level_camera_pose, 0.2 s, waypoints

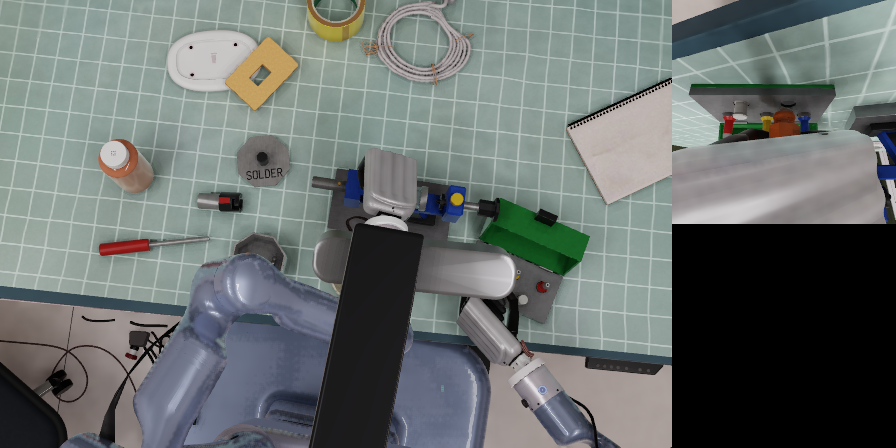R 257 1333 138, 29 65 71, -92 -1 39, 31, tips -13 70 146, -28 115 143, -27 76 81, -46 82 80, -64 89 75. L 89 1264 279, 19 98 6, 16 -9 98, 31, tips 13 69 143, 28 116 141, 26 80 79, 43 82 74, 61 89 69. Camera 1386, 0 98 18, 100 0 0
R564833284529565571408499539031t500500500i500500500m500500500r500500500l500500500 L522816320519598506516491598031t500500500i500500500m500500500r500500500l500500500

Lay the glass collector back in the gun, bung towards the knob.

R564832284529564571408499539000t500499500i500499500 L522816320519598506516491598000
